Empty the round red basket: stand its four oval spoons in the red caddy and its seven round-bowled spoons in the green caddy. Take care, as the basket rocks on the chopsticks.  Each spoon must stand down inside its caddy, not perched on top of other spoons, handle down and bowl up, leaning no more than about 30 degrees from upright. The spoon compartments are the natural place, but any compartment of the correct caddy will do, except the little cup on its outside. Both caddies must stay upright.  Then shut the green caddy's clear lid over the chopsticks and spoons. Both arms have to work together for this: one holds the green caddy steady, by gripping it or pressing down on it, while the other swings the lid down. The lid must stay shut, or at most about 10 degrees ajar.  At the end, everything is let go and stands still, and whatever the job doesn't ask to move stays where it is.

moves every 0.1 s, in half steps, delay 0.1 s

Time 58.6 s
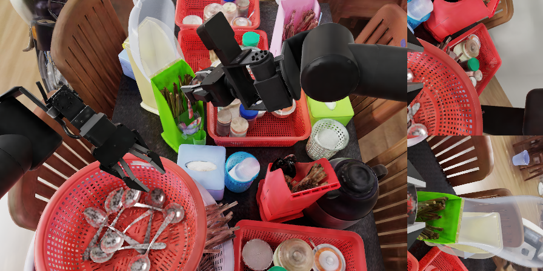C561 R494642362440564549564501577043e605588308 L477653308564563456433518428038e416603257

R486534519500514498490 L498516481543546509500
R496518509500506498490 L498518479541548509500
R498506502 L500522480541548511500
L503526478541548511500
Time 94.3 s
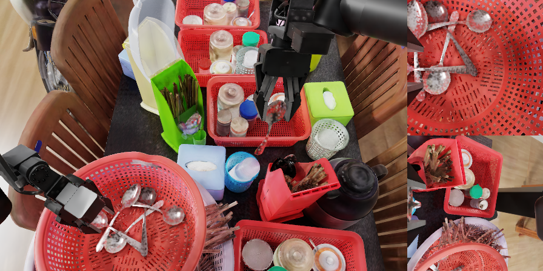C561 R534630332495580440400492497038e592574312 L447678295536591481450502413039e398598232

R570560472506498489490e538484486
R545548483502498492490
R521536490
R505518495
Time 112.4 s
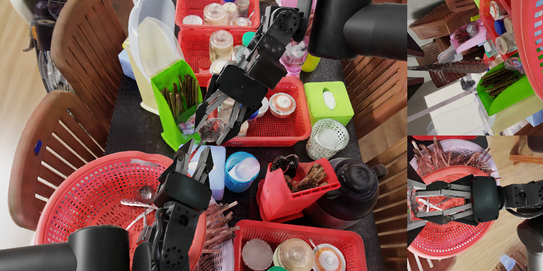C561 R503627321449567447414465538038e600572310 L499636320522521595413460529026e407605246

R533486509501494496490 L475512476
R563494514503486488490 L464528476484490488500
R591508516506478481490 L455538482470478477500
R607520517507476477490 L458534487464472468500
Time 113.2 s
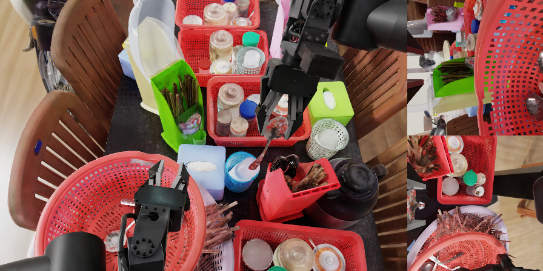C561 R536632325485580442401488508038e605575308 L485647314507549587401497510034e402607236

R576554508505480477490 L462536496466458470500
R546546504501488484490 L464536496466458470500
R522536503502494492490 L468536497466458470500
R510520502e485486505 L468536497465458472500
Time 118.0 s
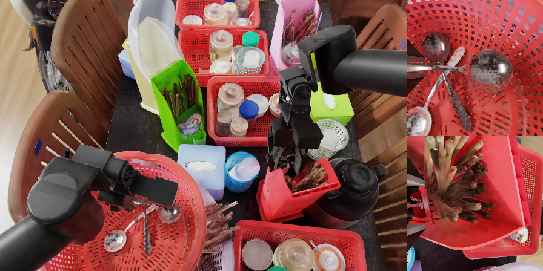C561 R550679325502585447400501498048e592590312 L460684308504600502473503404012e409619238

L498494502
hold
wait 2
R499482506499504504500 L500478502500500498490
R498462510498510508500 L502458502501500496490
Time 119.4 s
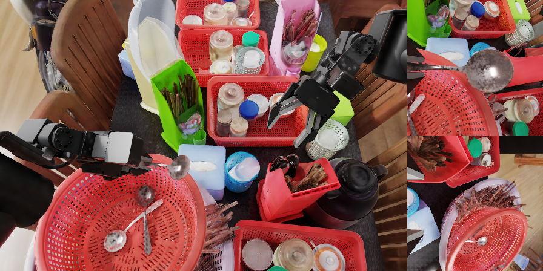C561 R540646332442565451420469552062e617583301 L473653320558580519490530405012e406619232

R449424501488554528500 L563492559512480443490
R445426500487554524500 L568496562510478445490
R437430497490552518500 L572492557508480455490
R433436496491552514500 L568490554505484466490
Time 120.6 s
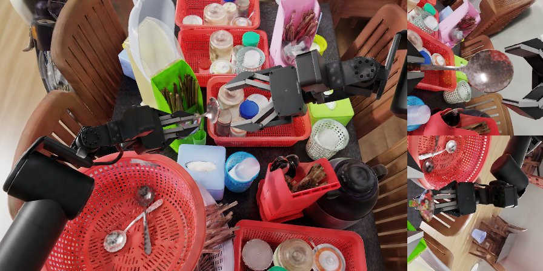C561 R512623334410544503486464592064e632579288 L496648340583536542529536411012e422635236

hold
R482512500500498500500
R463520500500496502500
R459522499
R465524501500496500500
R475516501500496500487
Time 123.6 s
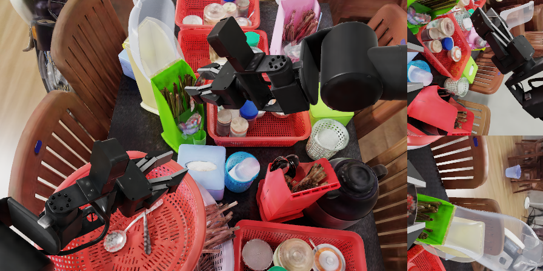C561 R496635358434558548554493584043e610578306 L489642312570543557565495424039e413635211

R472554543482538496490 L497496469463472484500
R481546529490522498490 L493498476466474486500
R488534518496508499490 L492498480470478487500
R498520510 L491500484472480488500e492494507
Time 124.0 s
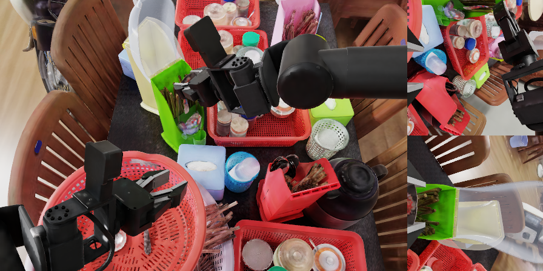C561 R491645365446564555571499571043e598583311 L489642304563552557577469443039e424644213

R499506504 L490502488474480488500e447464488
L485520476462476494500
L488522469455472492500
L483528466453466500500
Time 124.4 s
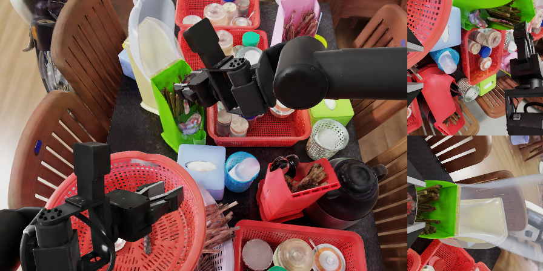C561 R491647366447564555572499570043e597584311 L487643300558561554581452467039e419641212

L479534463452464506500
L478540460459468520500
L471546465462470533500
L471548471475480538500e474470523
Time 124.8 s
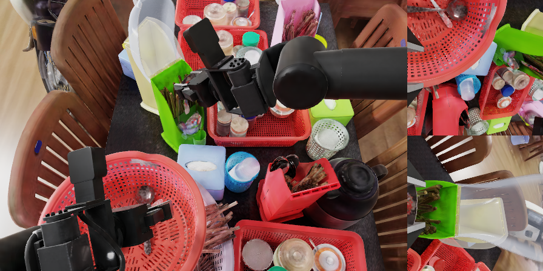C561 R491647366447564555572499570043e597584311 L481651293536582544590457506039e414636211

L472550479485488542500e452444531
L458566485493494543500
L455578490499500541500
L460590497499502522500e482476490
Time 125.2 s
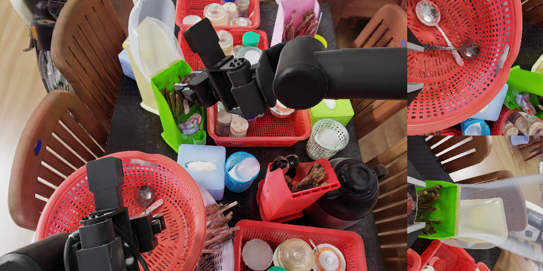C561 R491647366447564555572499570043e597584311 L473662289506592539597486517039e408630215

L466594505497500505500e482480482
L472574506
L487552503
L496526501
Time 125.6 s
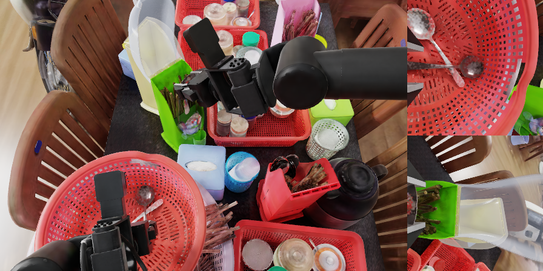C561 R491647366447564555572499570043e597584311 L467678291501592539598492517039e406627213

L500510498
hold
hold
R498508500 L503518505500502502493
R498518500 L504532509499502504493
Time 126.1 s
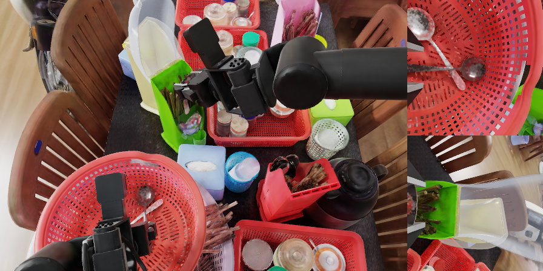C561 R491647366447564555572499570043e597584311 L467680291500592538598493517038e407628213

R498536500502500500490 L505546513497502503487
R500548500 L504554517497502503490
R500562498 L500546516498502502494
R498568500 L499534512
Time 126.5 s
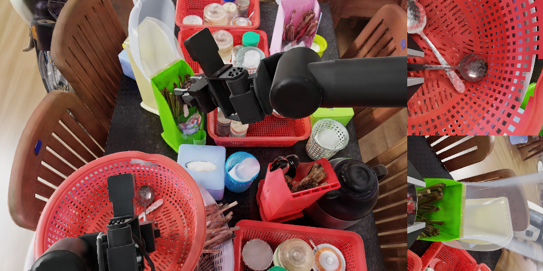C561 R490654367446563556572499570043e596588311 L468689293499593537599495515026e410632215

R498572498 L498522510
R501574496e489550495 L501516506
R500572498e489550494 L501510506
R498570498 L499506504
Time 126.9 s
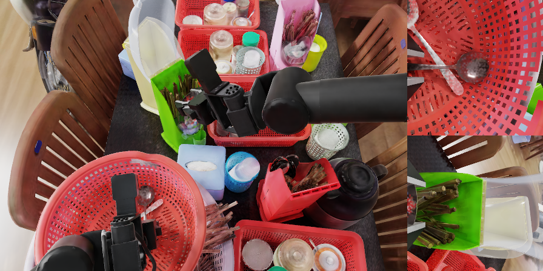C561 R490667367447563556572499570043e593595311 L468694295499593537599495515025e411633216

R498556498 L500502502500498500475e494492507
R500548498 L500500502500498500475e492490507
R500536498 L496500501502500502486
R498528498 L498498502502500500490
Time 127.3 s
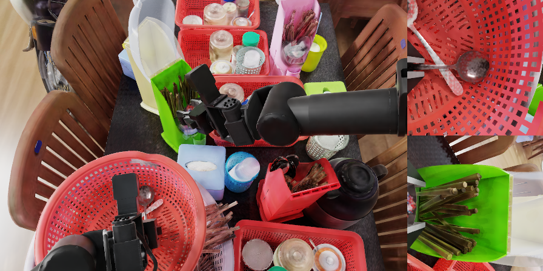C561 R490677368447563556572499569043e591601311 L468694295498593537599496516011e411632217

R498514498498498500514 L500488498500500500490
R501506496500498500512 L498478498500500500490
R502502498500500500508 L498458502
L494444501
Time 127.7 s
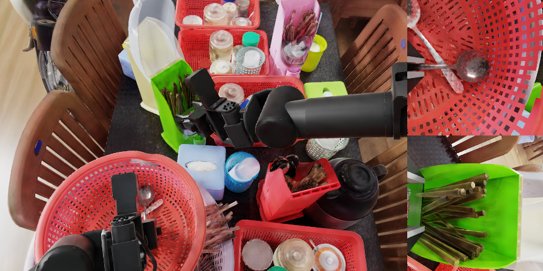C561 R490679367446563555571500570053e590602310 L468691295499593536599495516011e410631217

R506490493 L492432500
R509476488 L490428498
R514454481497490505500 L492424500508508493490
R516438475494482511500 L495422503512514484490e458438485
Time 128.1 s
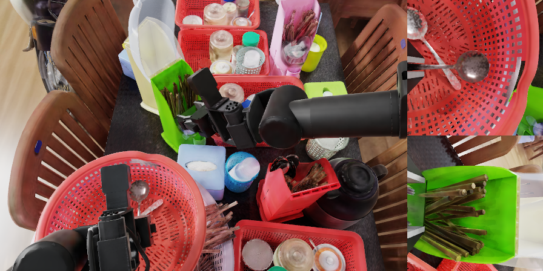C561 R491677365445564554570501571053e593601310 L467678293501593537599494514011e406626217

R522432474491478514500e567476482 L499432516517522477490e457434474
R519430469488474518500e566480478 L506444528523530470490
R521434470486474519510 L507458532523530468490
R521438470486474519510 L503468533523528470490
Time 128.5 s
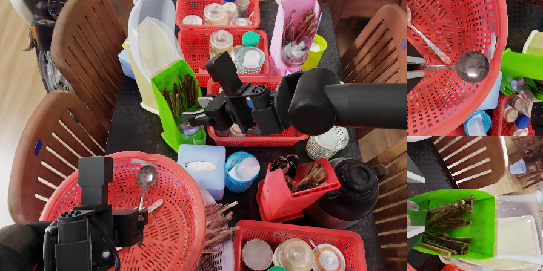C561 R494665360432561540558513580053e604596307 L470666296524586545597476496011e400616213

R519440471487474520507 L507476532521528470490
R519444471488472518500 L509478535519526469490
R519446469488472518500 L511482535519528469490
R518446473488474518500 L513484536519528469490
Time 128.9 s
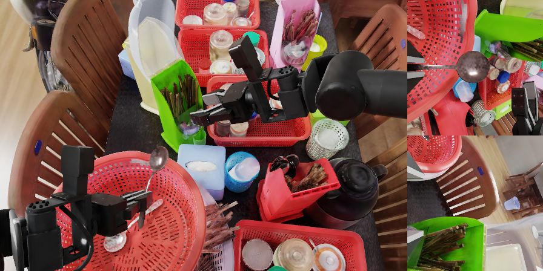C561 R497653352417553517537530588063e613592304 L473659303554569549584456469011e398613209

R520450476486474517500 L517484536519528467490
R518450473486472519500 L518482539522530466490
R516448473487472520500e510506494 L520486541522530466490
R515450470488474518500e505508495 L524486542522532466490
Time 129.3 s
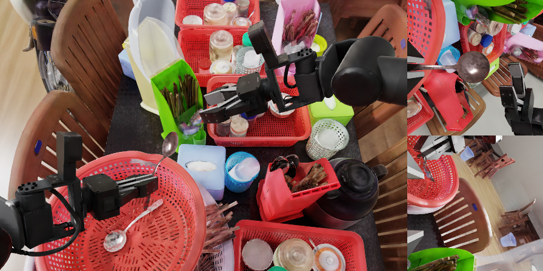C561 R501641344408539490509544589063e616590302 L477655310581542540558444441011e401618213

R509454467489480514500 L525484544524532464490
R507460467492484510500 L525484546525532462490e554554569
R496472472494490507500 L524488540519530467490e558548570
R488486481 L522486538519526471490
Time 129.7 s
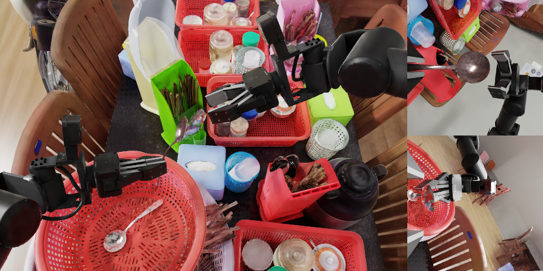C561 R503633338408529475492550586063e617590301 L481652317596516525529444423011e408627223

R490496488 L518488531514518481490
R495498495 L518494522509510488490
L510494512505506495490
L503498505
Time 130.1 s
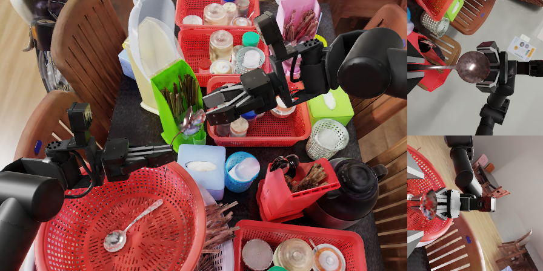C561 R502631336408528473491551585063e617590301 L485649323599498512509448415011e417632234

hold
hold
hold
R479506493500498498500
R460512487503496497500
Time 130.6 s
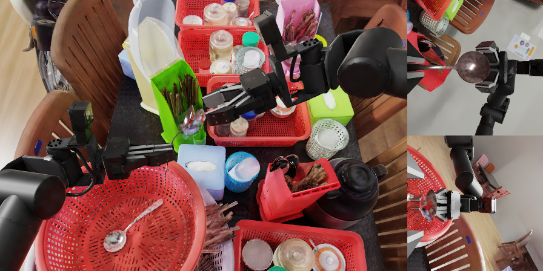C561 R501631336408528473491551585063e616590302 L485649323599498511508449415011e418632235

R456512486501494496500
R463512490501494494500
R475510494501498496488
R482508496500500500488
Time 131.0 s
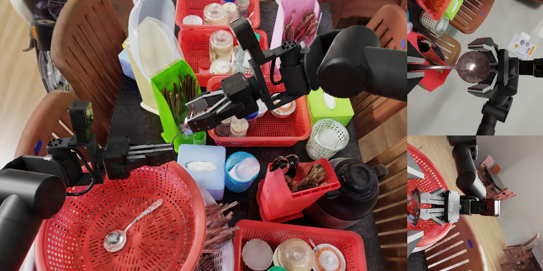C561 R493633333410531470489551586061e611590305 L485649323599498511508449414011e418632236

R492506498500500500473
R496504499500500500479
R500502500500500500486
R500502500500500500489
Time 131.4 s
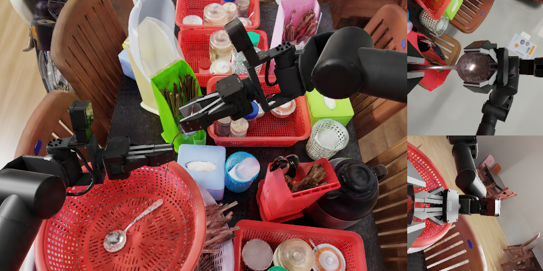C561 R491633333410531470489550586043e610591306 L485649323599498510508449414011e418632236

R500502500500500500489
R500502500500500500489
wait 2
L500500500500500500517
L500500500500500500517
L500500500500500500514
L498500500500500500505
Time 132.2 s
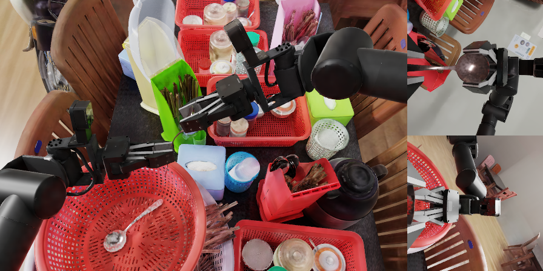C561 R491634333410531470489550586043e610591305 L485649323599498511508449414024e417632236

R507494508503506495490 L493504496503500507500
R509490514506512491490 L487506493505500513500
R508488528514524485490 L492508492514504532500
R506494540517532479490 L497508493521506545500
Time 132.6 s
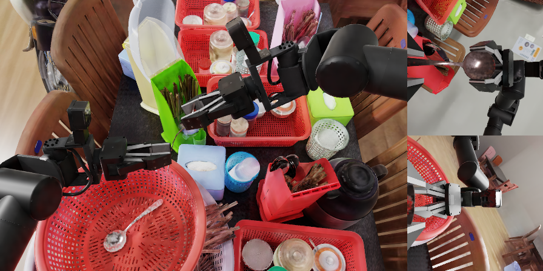C561 R492634336410537478499548588043e611589305 L484651323599506511512453413027e415630235

R502498548520536476490 L502504492527506553500
R500504555522540474490 L503508488530506558500
R496510556524540475490 L505510487533508556512
R492514556524540475490 L505508487535508557512
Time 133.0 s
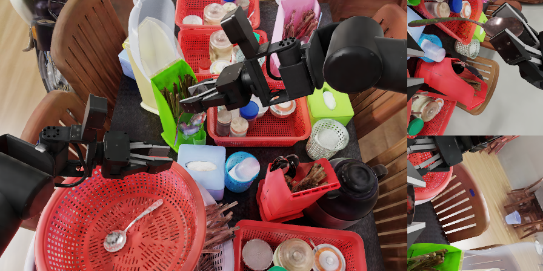C561 R493635348417554512533531589043e612586305 L483654322590542513524478405029e409623234

R490520553522540474490 L505510487537508555508
R490524555522540474490e455520521 L505508487540508552500e486482491
R489530551519536480490e451528520 L505512485540508550500e488488487
R488534545516532483490 L508510483543510546500
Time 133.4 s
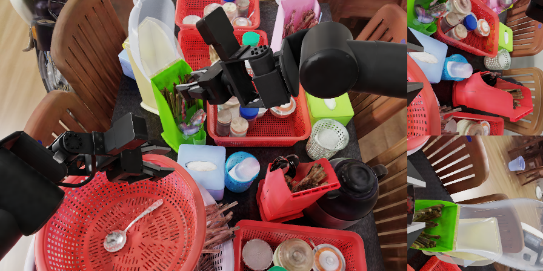C561 R492640360437564545563507577043e605587308 L483656321567569526521516404038e405617232

R493534533508518490490 L506512483545514545500
R494534517 L504514482546516543500
R503520513 L502514480545518538500
R501508504 L502516480544522534500
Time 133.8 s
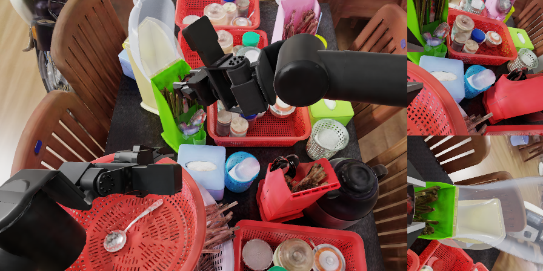C561 R490646366447564555571499570043e598591310 L483658320548575545505549413038e403615230

L500518480544526532500
L498518479545530530500
L495520478541536527500
L490520479537540529500
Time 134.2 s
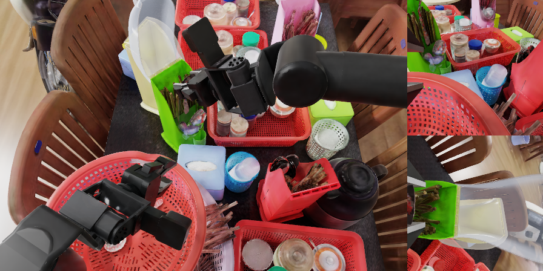C561 R491647366447565555571499570043e598591311 L483660317541565564471576442038e399612223

L483520484533544528500
L485518486531546527500
L478518489527548528500
L480518487521550527500
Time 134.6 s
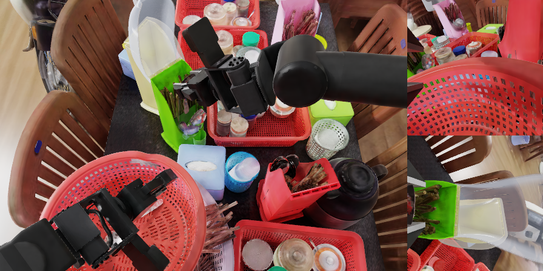C561 R491647367447565555571499570043e598591311 L482663313552557563441578478038e397607219

L475514492516550530500
L475512492512552531500
L479508493507552532500
L477510495504552536500e510488549
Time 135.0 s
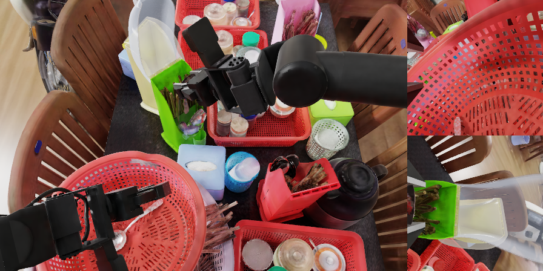C561 R491647367447565555571499570043e598591311 L478667309561564547424564512038e396602223

L477510495502552537500e515488561
L477506495498550538500
L475506494493548541500
L473510494492546545500
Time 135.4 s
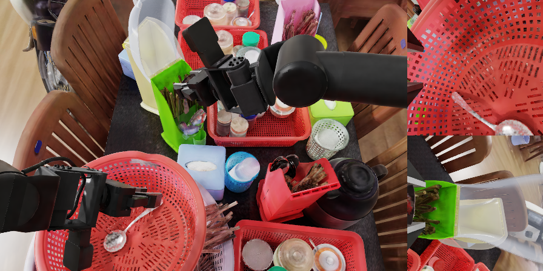C561 R491647367447565555571499570043e598591311 L473670306554581523420542542038e400598236

L471512492489542549500
L472514490487540550500
L465518490489532543500
L462524488490524535500
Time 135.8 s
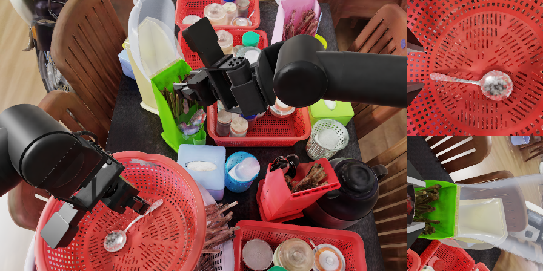C561 R491647367447565555571499570043e598591311 L467673304530595504424521562038e408592251

L468530489494512519500
L481530492497504503500e500486502
L489520494e497484497
L491506496
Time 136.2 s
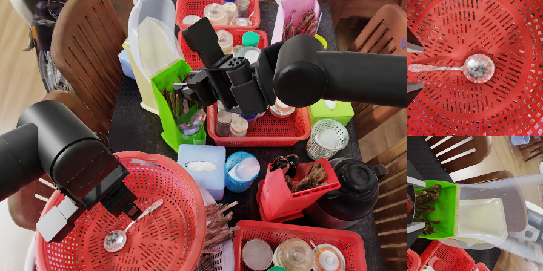C561 R491647367447565555571499570043e598591311 L462678302516599497429514569038e412590256

hold
hold
hold
R500508500500502500490 L505520497500500500490
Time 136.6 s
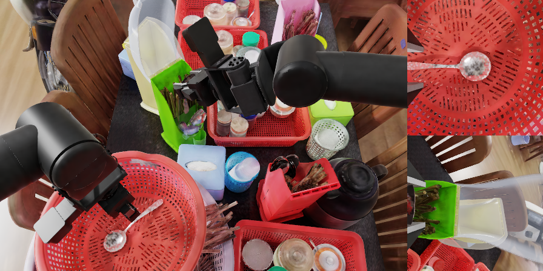C561 R491647367447565555571499570043e598591311 L460679301515599497429513569038e411589256

R498516502 L507538495500502502490
R500534502 L510554492498502502485
R500548500500502498490 L512558492498500500489
R500564498 L510550492498500500493
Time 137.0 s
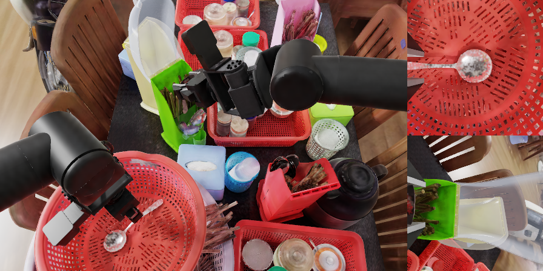C561 R490650368447564556572499569043e597593311 L462686301514599497429512569025e413592257

R501572496 L508540493
R503576497 L505526497e507504506
R502576498 L503520497e505500505
R502574498e490546490 L500510500
